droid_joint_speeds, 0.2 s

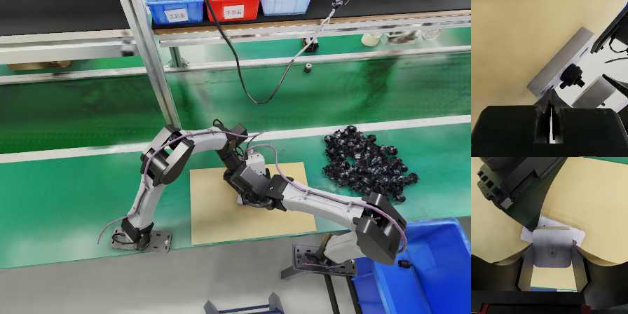R joints 63 85 53 -35 24 39, 182 -56 80, 54 16 -83, 32 -95 3, 52. L joints -38 127 85 -50 48 -14, 200 -16 33, -48 -57 -66, -19 -67 72, 0. Camera -149 -7 947, 47 3 -88, 10 -100 2

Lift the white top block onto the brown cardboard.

[0.00, 0.02, 0.00, 0.00, 0.00, -0.03, 0.87, 0.00, 0.01, 0.00, 0.01, 0.00, 0.00, 1.00]
